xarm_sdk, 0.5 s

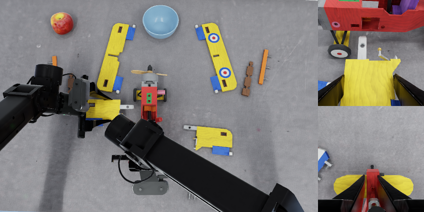R 223 21 62, -7 0 -100, -1 100 0, 16. L 373 141 66, 10 -77 -63, -99 -1 -15, 60. Camera 145 -8 766, 32 0 -95, 1 -100 0
right.set_servo_cartesian([223.4, 20.8, 62.4, 179.8, -3.9, -179.5])
right.set_gripper_position(146)
left.set_servo_cartesian([373.0, 141.5, 65.8, -167.0, -49.6, -99.6])
left.set_gripper_position(552)

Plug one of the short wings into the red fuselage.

right.set_servo_cartesian([223.4, 20.9, 62.4, 179.9, -3.9, -179.5])
right.set_gripper_position(38)
left.set_servo_cartesian([383.4, 128.5, 66.9, -164.7, -49.2, -101.5])
left.set_gripper_position(443)
